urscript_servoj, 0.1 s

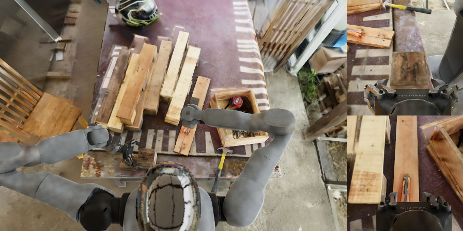R joints 24 56 -80 106 154 6 73, 495 -126 114, 35 -12 -93, -30 -95 1, 57. L joints 124 22 -51 -121 -45 6 36, 279 149 108, -7 -58 -81, -99 12 0, 100. Camera -37 -5 1282, 43 -1 -90, 0 -100 1
servoj([0.4153, 0.9840, -1.3913, 1.8585, 2.6832, 0.0988, 1.2789]) # right
rq_move(113) # right
servoj([2.1611, 0.3817, -0.8908, -2.1053, -0.7818, 0.1040, 0.6217]) # left
rq_move(5) # left

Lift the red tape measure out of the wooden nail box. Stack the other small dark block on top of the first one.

servoj([0.4604, 0.8591, -1.3299, 1.8707, 2.7006, -0.0380, 1.2964]) # right
rq_move(84) # right
servoj([2.0715, 0.2926, -0.8297, -2.0773, -0.7196, 0.0844, 0.7188]) # left
rq_move(4) # left
